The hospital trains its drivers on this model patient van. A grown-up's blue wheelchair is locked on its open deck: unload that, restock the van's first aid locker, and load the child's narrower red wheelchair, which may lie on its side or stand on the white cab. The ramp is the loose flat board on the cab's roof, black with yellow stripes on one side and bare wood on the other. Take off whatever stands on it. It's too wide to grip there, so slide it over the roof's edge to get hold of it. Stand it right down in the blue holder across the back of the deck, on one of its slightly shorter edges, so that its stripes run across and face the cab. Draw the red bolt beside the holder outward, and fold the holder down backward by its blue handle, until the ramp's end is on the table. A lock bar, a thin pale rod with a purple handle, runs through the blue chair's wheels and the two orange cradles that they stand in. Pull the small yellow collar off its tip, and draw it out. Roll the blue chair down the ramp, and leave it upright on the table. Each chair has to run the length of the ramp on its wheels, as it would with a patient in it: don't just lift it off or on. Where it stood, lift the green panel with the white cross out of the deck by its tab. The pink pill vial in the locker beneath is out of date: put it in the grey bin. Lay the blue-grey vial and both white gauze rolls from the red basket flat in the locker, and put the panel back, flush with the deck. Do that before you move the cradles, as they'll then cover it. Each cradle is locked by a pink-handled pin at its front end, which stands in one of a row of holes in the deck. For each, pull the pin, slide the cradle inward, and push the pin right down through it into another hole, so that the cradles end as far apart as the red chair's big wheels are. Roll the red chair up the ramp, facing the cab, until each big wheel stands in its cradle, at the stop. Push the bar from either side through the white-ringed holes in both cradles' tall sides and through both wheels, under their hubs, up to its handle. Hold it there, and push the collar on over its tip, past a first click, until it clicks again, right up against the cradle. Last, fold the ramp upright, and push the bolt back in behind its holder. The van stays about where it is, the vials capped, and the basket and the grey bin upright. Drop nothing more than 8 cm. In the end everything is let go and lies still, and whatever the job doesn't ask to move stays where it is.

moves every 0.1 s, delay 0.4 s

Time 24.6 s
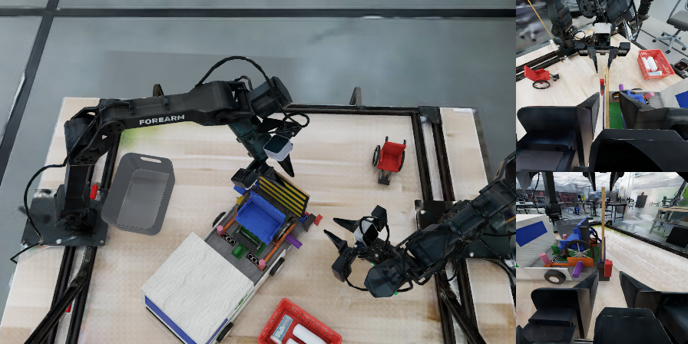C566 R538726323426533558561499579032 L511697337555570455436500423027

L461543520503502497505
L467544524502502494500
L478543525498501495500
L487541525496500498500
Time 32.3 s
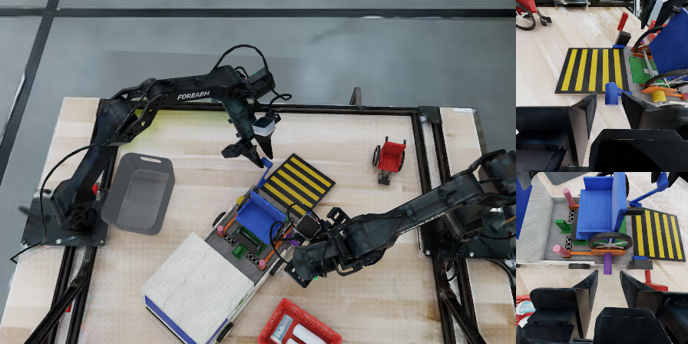C566 R521730314459586531562501579034 L501732368543568441438475426035

L478510449521503506500
L484516454516503505500
L492517466511503504500
L499514476508503502500
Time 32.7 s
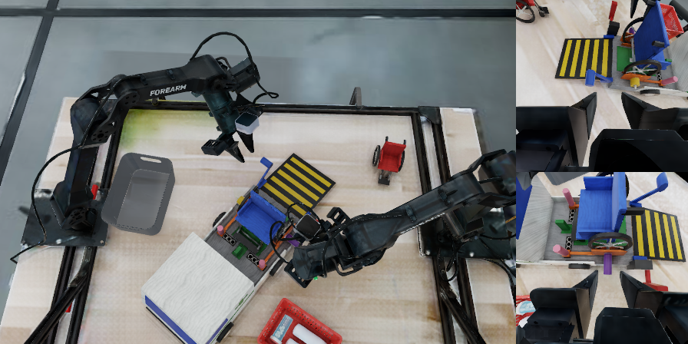C566 R521730314459586531562501579034 L488725359534585459439487422035

L501507490504501500500
L501502496
hold
hold
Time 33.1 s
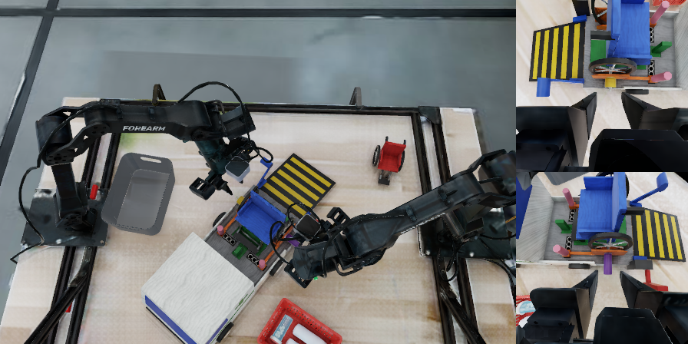C566 R521730314459586531562501579034 L483730345529592474436498423035

hold
hold
hold
hold
